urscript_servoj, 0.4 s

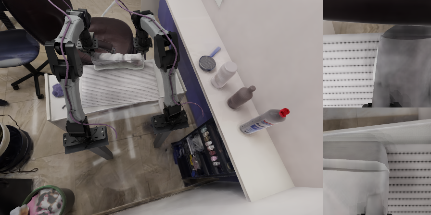R joints 11 124 110 -74 2 15, 421 -154 109, 3 -2 -100, -8 -100 2, 9. L joints -12 130 121 -78 0 -7, 443 138 114, 4 0 -100, -8 -100 0, 9. Camera -253 6 881, 35 -22 -91, -25 -96 13
servoj([0.1890, 2.1723, 1.9181, -1.2931, 0.0264, 0.2636]) # right
rq_move(231) # right
servoj([-0.2092, 2.2725, 2.1082, -1.3636, -0.0076, -0.1292]) # left
rq_move(231) # left

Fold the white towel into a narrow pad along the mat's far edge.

servoj([0.1882, 2.1555, 1.9215, -1.2971, 0.0075, 0.2621]) # right
rq_move(255) # right
servoj([-0.2048, 2.2726, 2.1126, -1.3758, -0.0031, -0.1259]) # left
rq_move(255) # left
